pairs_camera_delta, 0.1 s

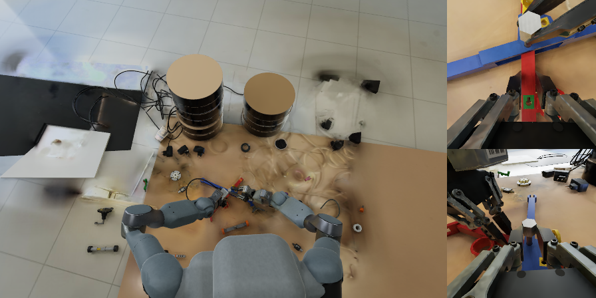R 39 241 1479, -88 -11 46, 30 -88 37, 19. L 12 286 1507, 36 1 93, 75 60 -29, 18. Camera 1517, 0 -40 -92

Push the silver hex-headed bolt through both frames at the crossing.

R: position x=+1 y=+3 z=+7 rotation rx=+0.3 ry=-0.4 rz=-0.2 grip=-19 | L: position x=-2 y=-2 z=+1 rotation rx=+0.0 ry=-0.3 rz=+0.0 grip=-18
